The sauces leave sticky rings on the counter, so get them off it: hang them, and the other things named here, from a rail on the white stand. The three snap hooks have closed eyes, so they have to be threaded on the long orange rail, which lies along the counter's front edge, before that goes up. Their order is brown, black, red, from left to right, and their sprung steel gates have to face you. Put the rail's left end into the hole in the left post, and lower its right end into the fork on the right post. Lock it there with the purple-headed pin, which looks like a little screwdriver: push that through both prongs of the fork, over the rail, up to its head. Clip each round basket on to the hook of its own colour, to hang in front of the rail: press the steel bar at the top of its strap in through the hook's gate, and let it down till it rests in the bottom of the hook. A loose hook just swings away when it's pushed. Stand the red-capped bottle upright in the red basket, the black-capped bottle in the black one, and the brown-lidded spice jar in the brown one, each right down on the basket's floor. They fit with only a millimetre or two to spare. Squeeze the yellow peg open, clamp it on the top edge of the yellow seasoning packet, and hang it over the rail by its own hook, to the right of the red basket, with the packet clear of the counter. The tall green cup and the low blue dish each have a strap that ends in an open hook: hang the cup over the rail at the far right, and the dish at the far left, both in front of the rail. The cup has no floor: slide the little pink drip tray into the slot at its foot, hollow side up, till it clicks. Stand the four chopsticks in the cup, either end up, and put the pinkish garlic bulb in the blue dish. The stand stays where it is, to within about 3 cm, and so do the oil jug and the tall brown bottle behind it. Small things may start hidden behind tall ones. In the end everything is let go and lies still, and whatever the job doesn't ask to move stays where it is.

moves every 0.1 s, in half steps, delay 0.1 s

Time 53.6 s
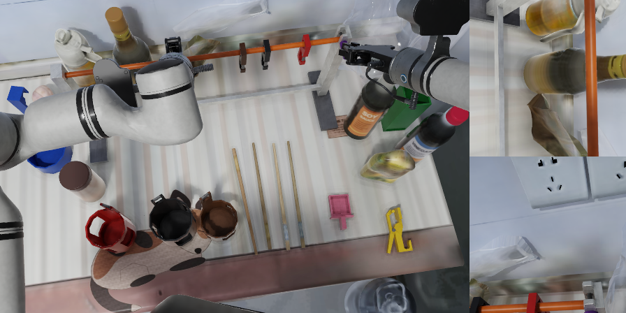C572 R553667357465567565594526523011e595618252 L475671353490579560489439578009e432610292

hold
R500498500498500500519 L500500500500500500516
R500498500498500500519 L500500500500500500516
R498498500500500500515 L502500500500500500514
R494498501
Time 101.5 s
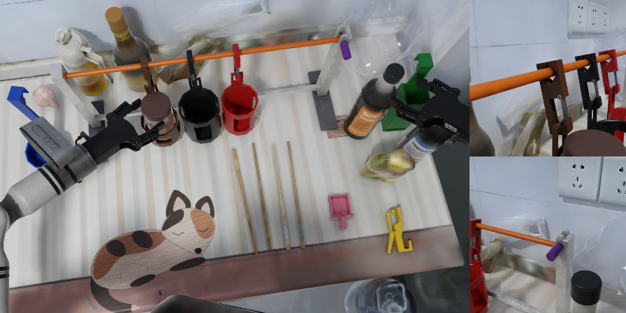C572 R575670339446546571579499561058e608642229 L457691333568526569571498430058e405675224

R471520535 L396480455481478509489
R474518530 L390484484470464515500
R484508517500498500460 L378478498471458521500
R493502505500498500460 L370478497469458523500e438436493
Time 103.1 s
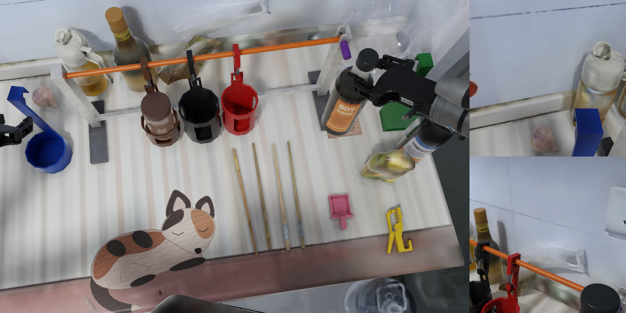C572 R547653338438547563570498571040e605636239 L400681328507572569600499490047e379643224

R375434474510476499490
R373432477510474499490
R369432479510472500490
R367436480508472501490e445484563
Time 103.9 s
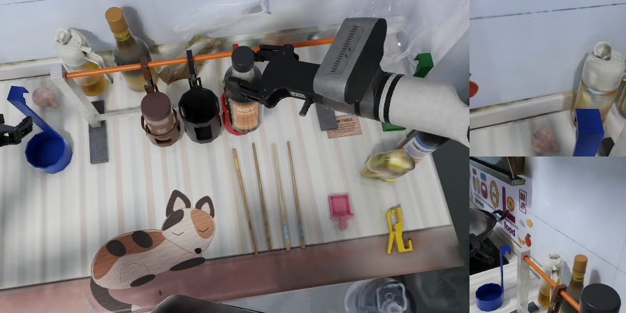C572 R494637329419544540539490591040e586630259 L400681328507572569600499490047e379643224

R401492515507486505490
R435496526505492505490
R471496523
R485488506
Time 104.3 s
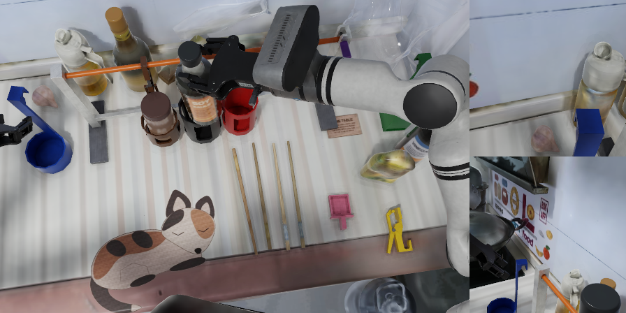C572 R484638333417542536535489593040e577629263 L400681328507572569600499490047e379643224

R492484499
R494484499
R494484499
R494484501
R494484501
R494484501
R494484499
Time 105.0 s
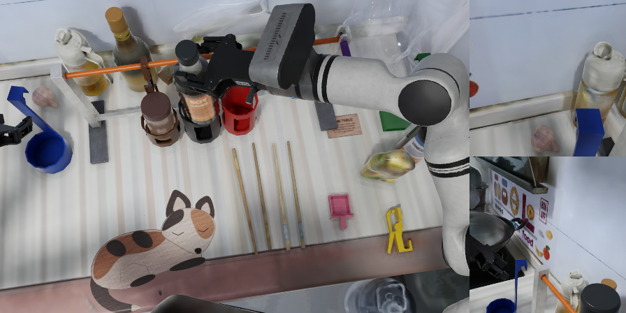C572 R483638333417542536535489593040e576630264 L400681328507572569600499490047e379643224

R494484499
R492490503
R493494505
R493496507
R495496507
R495500507
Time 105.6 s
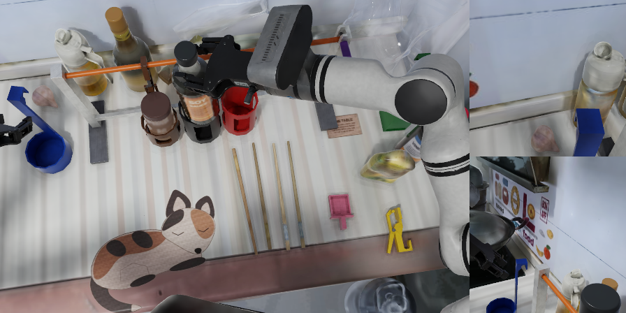C572 R483640334417542536534489593040e576630264 L400681328507572569600499490047e379643224

R497498505
R497500505
R497502505
R497502505
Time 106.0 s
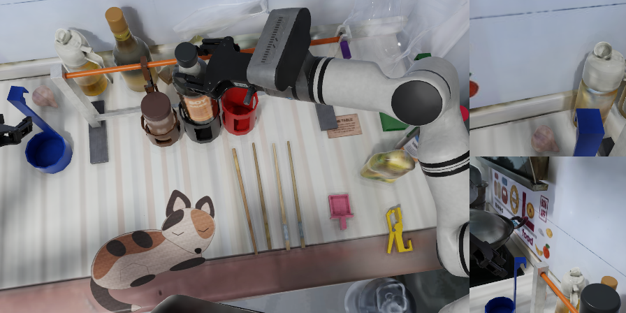C572 R483642334417542536535489593040e576632264 L400681328507572569600499490047e379643224

R496502503
R497500505
R497500505
R497500507
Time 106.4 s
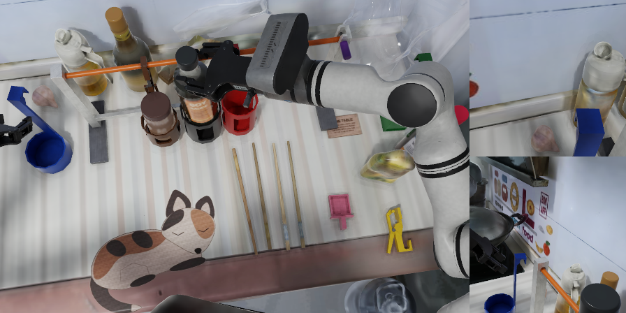C572 R483645335417542536534489593040e575633264 L400681328507572569600499490047e379643224

R497500509500500502490
R497498507
R493498505498500502490
R490500503
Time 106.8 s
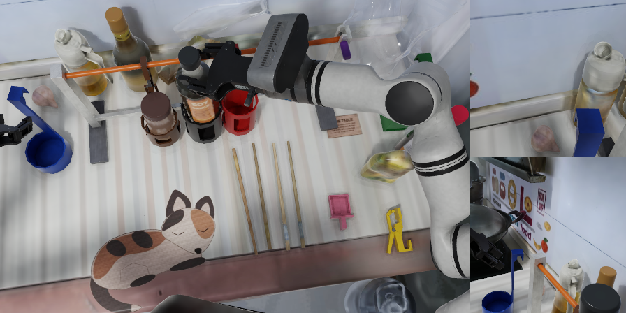C572 R483647336417543536535490593040e575634264 L400681328507572569600499490047e379643224

R492498503
R492498503498500502490
R495500507
R492498503
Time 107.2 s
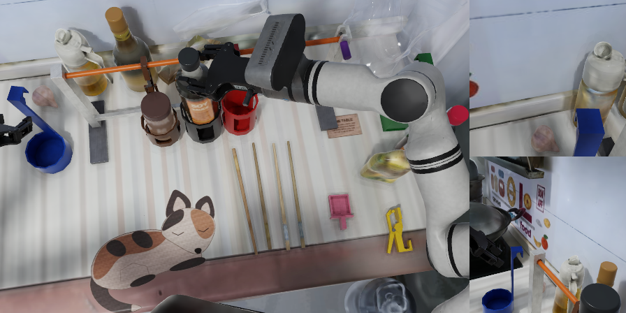C572 R483650337417544535535492593040e573634264 L400681328507572569600499490047e379643224

R492496501498498502490
R492498503
R492498503
R492498503501500504490
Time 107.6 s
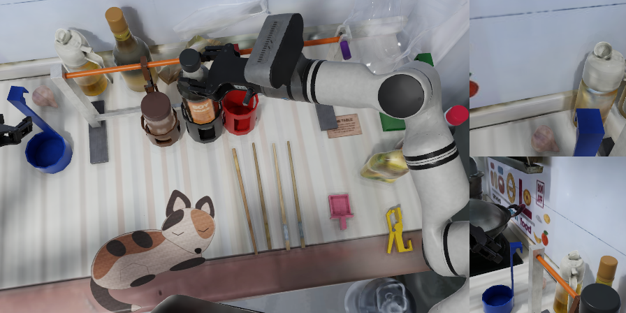C572 R483652338417545534535493593040e572634265 L400681328507572569600499490047e379643224

R493498505498500502490
R495498507
R492498503
R492498501501498504490
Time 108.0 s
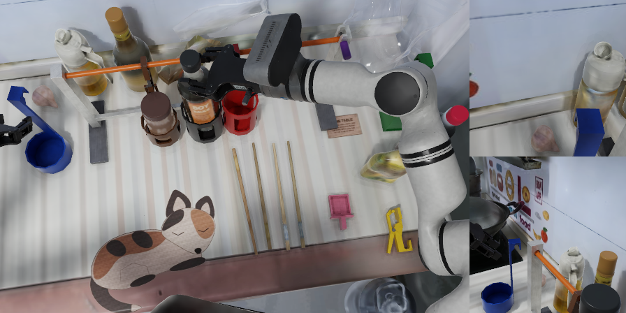C572 R483655339417545534535494594040e571635265 L400681328507572569600499490047e379643224

R492498501
R494498503498500502490
R494500503
R494498503
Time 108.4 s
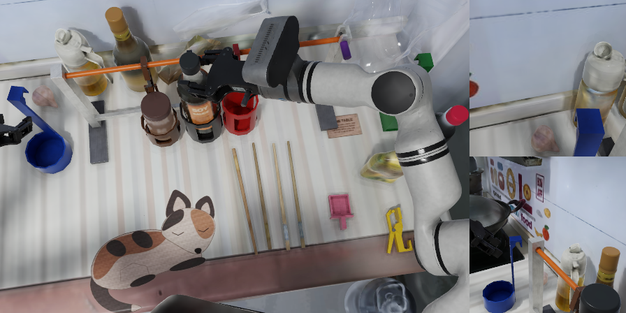C572 R483657339417546533535496594040e570636265 L400681328507572569600499491047e379643224

R492500501
R494502503
R497500505499500504490
R497500505
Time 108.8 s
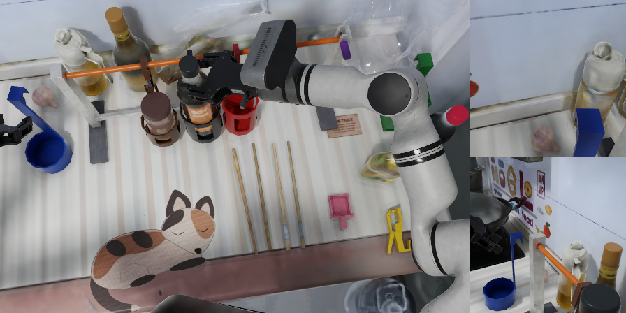C572 R482660339417546532535496594040e570637265 L400681328507572569600499491047e379643224

R494498503
R492496499
R496498503
R497500505
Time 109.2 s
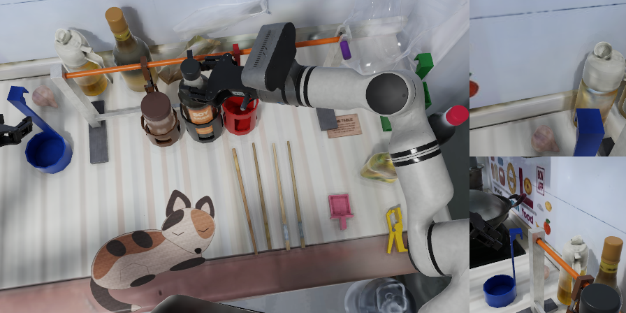C572 R482662339417546532534497594040e569637265 L400681328507572569600499491047e379643224

R495498505
R495498505498502502490
R495498507
R495498505498500502490
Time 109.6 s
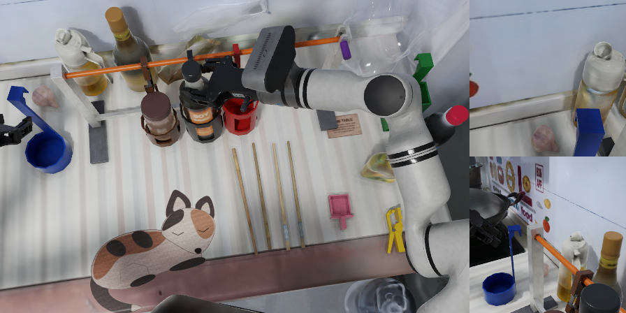C572 R483665340418547532535498594040e568638265 L400681328507572569600499491047e379643224

R492498503
R490498503498498502490
R492498503
R494498501
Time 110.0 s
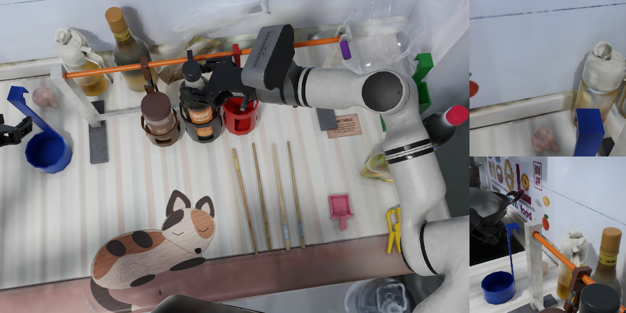C572 R482666341417547531535500594040e567638265 L400681328507572569600499491047e379643224

R496498499
R498496498
hold
hold
hold
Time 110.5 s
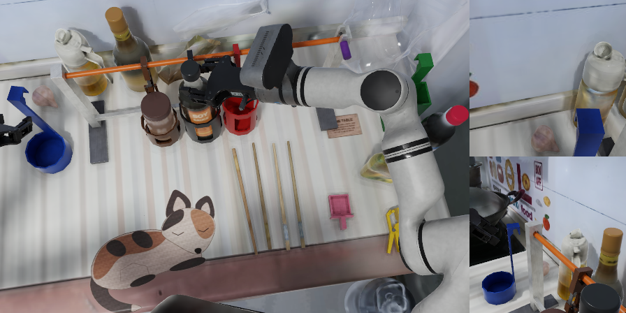C572 R482666341417547531535500594041e566638265 L399682328507572569600499491047e379644225

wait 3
R498498500500500500518 L502512514
R498498500500500500518 L504522526502500502500
R498498500500500500515 L509526533
L509528535
R523488494 L507526533
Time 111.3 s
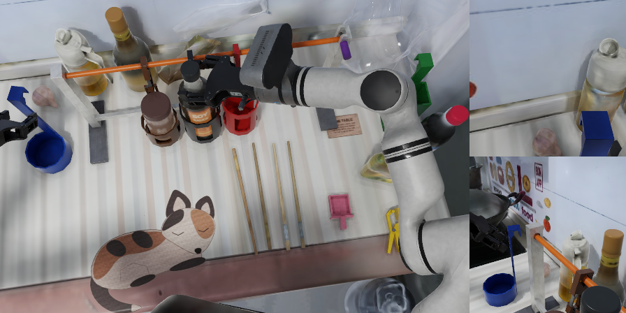C572 R482665340417546531534500594056e569638265 L400688334506572570600500491047e380647228

R546476485 L508524529
R587474477500506498500 L507512517502502500460
R613474469498512498500 L505502507502504500460
R633494472497524496500 L503498504500502500465
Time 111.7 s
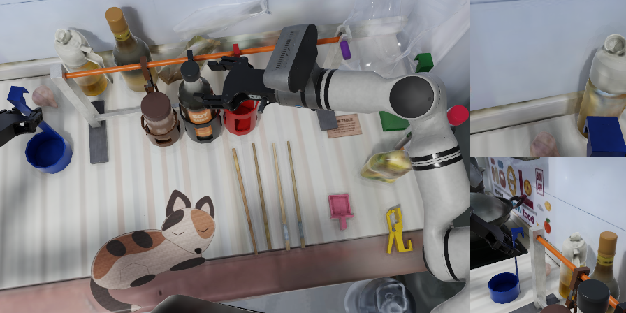C572 R494659335417546533537501593056e579639259 L401690337507571570600500490024e381649231

R640514473495532497500 L502498502500500500477
R644530476495542495500e588544410 L502498502500500500477
R645532480495548493500e574540404 L502498502500502502477
R642532477495550493500 L502476502
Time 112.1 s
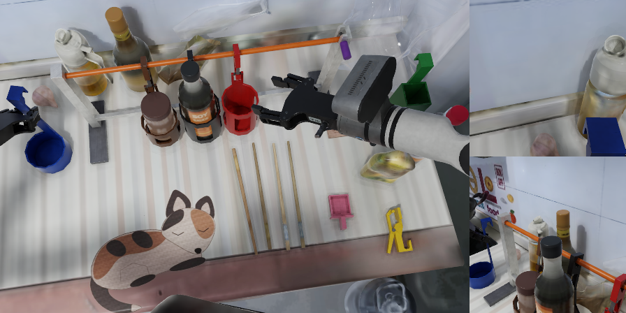C572 R524662328432549554564505576056e599645241 L400690337507572569600500491024e380647232

R644528476493552493500 L504452501
R644526476493554491500 L526424500498496500490
R644524474493556491500 L549412493492490501490
R641522473495556491500 L584424491485486506490
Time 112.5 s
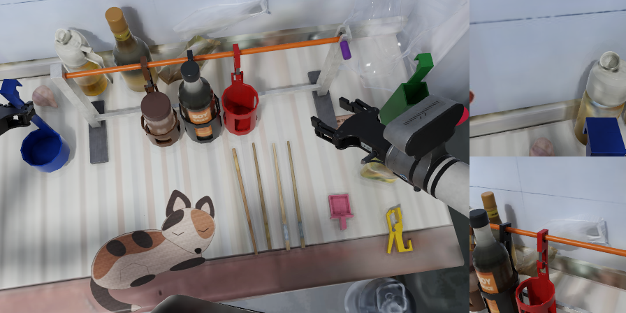C572 R548666323455554571586507550056e608646225 L405678336504574567600498496024e380639241

R643524470493556491500 L603446488477478510490
R643524470491554491500 L617468499481480511490
R643522468491554491500 L617478513489482510490
R637520469493552491500 L604510507511490504490
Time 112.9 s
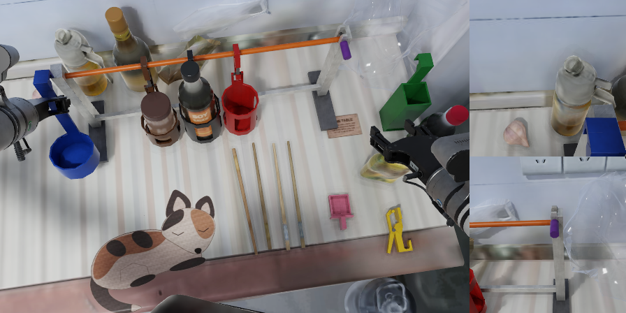C572 R575670317487560579599505513056e612645214 L426673334489583554599503515024e387626266

R631520470493550491500 L593532498530498499490
R602516477495538493500 L550534507520504499490e521534517
R574510483497528494500 L520512535510504500490e507512503
R539506490499514496500 L499498533
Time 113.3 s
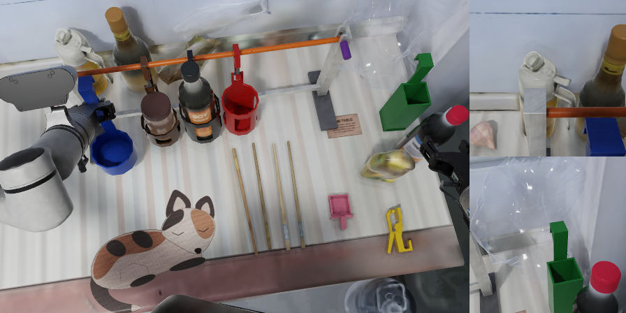C572 R595673313511563577599502484056e612644210 L437677337489574566599500517024e396628276

R516504498e503492495 L501500510
R504504499e504490497 L504498501
R506500499
R506502499 L504500501
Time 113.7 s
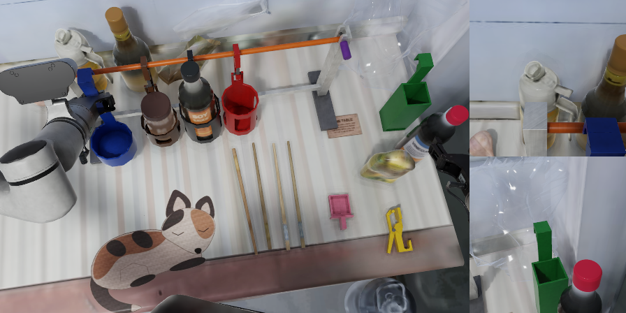C572 R597673312513563577599501483056e613643209 L437678338488574566599500517024e396628276

R504502499 L504500501
R504502499 L504498501
R504502499 L502496502
R504502499
R504502499
R504500499
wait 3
L501500504
L501500508
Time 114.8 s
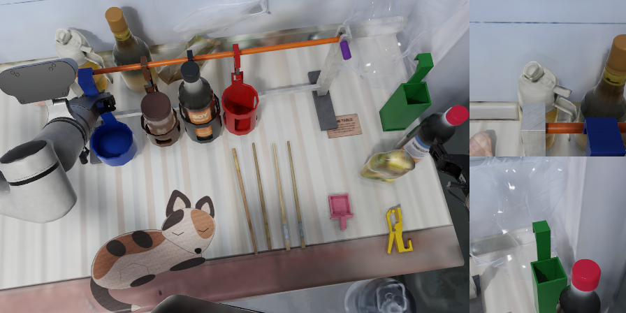C572 R597673312513563577599500483056e613643209 L437678339489574566599501516024e396628276

L500502510
L500502510
L500502510
L499502508
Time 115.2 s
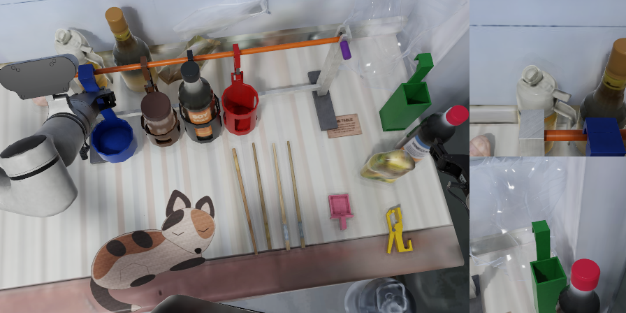C572 R597673312513563577598500483056e613643209 L437678341489574566599501516024e396628276

L499504508
L499504508
L499506508
L497506509502500500490
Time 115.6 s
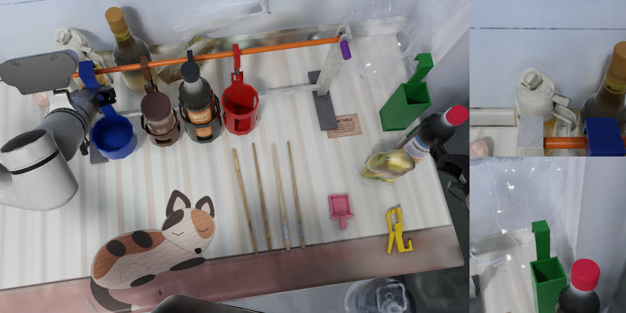C572 R597673312513563577598500483056e613643209 L437678343489574567599500516024e396628276

L499508506
L497512505
L498514502
L498514500
